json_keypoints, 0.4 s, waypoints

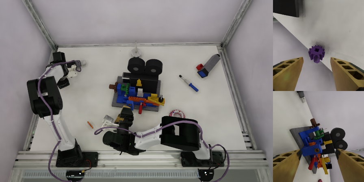R 208 80 115, 99 5 -12, 13 -38 92, 79. L 445 473 54, 29 48 -83, -74 -44 -51, 65. Camera -159 -4 966, 49 2 -87, 0 -100 -2
{"right": {"points": [89.4, 74.7, 129.4, 202.0, 99.0, 69.6, 214.8, 61.7, 160.4]}, "left": {"points": [410.2, 415.3, 154.1, 413.2, 453.7, 32.7, 476.0, 491.5, 76.2]}}

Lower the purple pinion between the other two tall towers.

{"right": {"points": [89.4, 74.7, 129.5, 202.0, 99.1, 69.3, 214.9, 61.6, 160.9]}, "left": {"points": [418.4, 428.7, 131.7, 423.0, 466.4, 10.3, 485.8, 502.7, 53.2]}}
